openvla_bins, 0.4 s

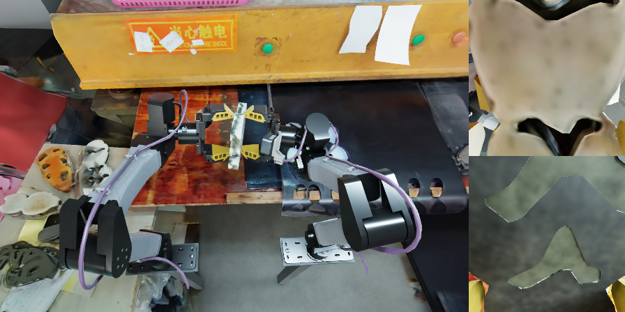R 26 -63 711, -99 -10 1, 9 -87 -49, 87. L -12 -60 700, 99 -1 13, 6 -85 -52, 93. Camera 970, -2 -51 -86

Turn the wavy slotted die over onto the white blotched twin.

128 128 128 128 128 128 126 114 128 126 128 128 128 255
